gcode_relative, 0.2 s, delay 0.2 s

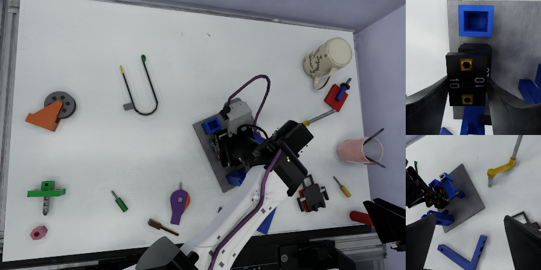R 198 -297 267, 91 18 -38, -3 -86 -50, 82. L 344 -9 90, 44 24 -87, 42 -91 -4, 46. Camera 297 199 700, 12 -23 -97, -2 -97 23

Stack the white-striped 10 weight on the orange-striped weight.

T2 G91 G1 X-0.2 Y-0.2 Z-6.3 A0.1 B0.1 C-0.1 S0.9
